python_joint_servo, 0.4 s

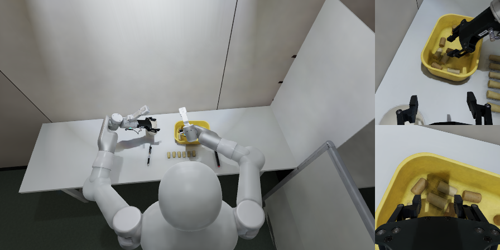R joints 80 15 -89 -72 118 35 -55, 611 -15 90, 60 8 -79, 24 -97 9, 44. L joints -67 40 52 -58 -29 23 -71, 593 169 187, 27 -77 -58, -95 -33 0, 71. Camera -112 7 1248, 55 -3 -84, -6 -100 -1
right.servo_j([1.390, 0.262, -1.548, -1.253, 2.065, 0.603, -0.968])
right.gripper.move(0.044)
left.servo_j([-1.164, 0.705, 0.905, -1.012, -0.512, 0.406, -1.245])
left.gripper.move(0.071)

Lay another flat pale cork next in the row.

right.servo_j([1.298, 0.051, -1.509, -0.950, 2.047, 0.259, -1.134])
right.gripper.move(0.043)
